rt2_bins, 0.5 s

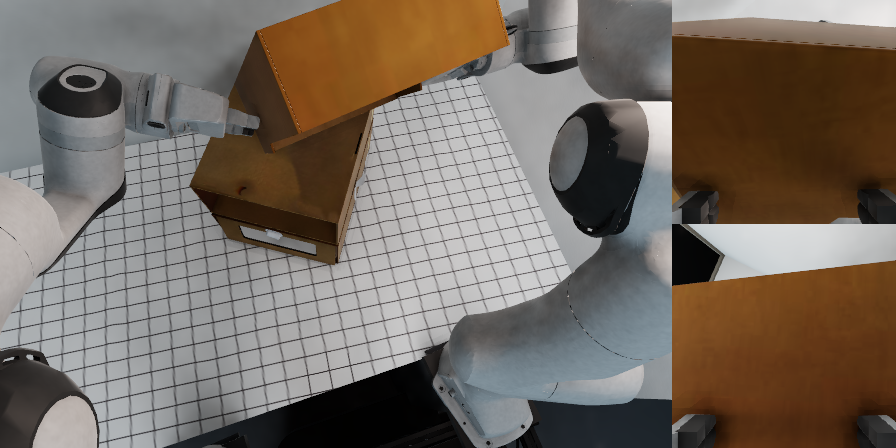R 482 -323 434, -2 100 8, 46 8 -89, 78. L 480 -23 432, -40 -86 -32, -50 -8 86, 78. Camera 73 -4 998, 33 -14 -93, -38 -93 0

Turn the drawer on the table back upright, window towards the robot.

0 150 123 138 133 190 86 0 140 120 138 131 183 159 0
